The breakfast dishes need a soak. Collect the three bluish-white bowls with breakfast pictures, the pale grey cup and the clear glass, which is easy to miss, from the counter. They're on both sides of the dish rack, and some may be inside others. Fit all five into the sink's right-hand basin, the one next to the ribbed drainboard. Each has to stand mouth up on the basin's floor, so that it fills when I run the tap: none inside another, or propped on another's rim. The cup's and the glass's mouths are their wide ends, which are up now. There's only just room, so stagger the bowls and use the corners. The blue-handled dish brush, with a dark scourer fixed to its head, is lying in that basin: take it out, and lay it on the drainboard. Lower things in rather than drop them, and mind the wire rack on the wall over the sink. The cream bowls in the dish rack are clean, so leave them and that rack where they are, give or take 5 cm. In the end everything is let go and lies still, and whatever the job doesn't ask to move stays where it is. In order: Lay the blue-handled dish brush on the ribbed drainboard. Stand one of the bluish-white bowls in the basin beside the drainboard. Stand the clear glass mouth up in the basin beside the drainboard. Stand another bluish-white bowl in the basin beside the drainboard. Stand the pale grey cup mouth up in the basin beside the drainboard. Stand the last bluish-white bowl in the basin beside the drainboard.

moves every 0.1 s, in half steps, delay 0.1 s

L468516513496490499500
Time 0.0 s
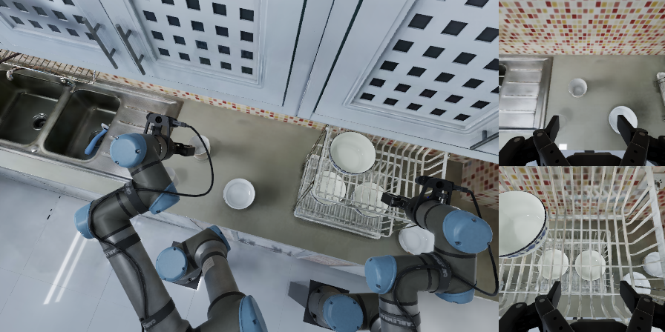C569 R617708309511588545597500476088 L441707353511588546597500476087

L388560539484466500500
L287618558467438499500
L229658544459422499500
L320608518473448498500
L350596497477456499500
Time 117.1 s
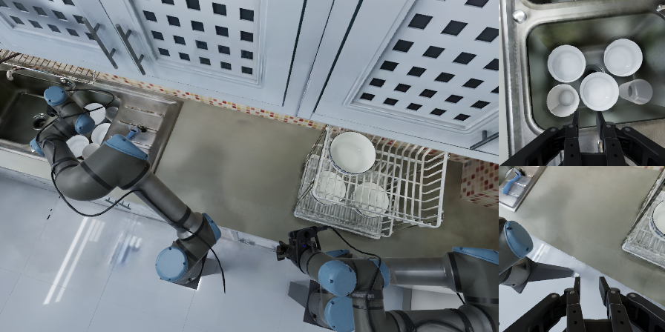C569 R531743278472589535595519525032 L304792413478597508535500593029

hold
hold
hold
hold
hold
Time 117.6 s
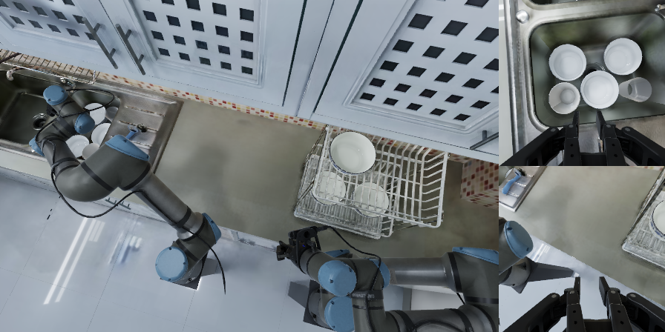C569 R531743278472589535595519525032 L304791413478597508535500594029

hold
hold
hold
hold
hold
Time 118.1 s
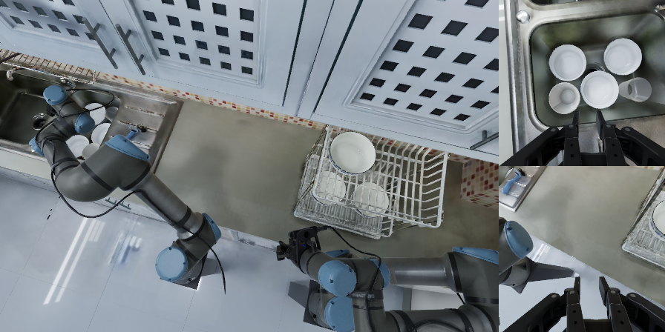C569 R531743278472589535595519525032 L304791413478597508535500594029

hold
hold
hold
hold
hold
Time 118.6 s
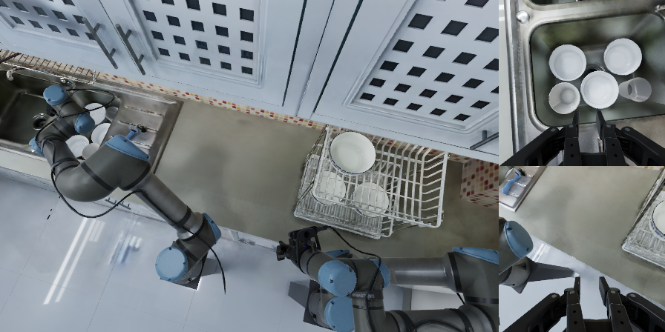C569 R531743278472589535595519525032 L304791413478597508535500594029

done
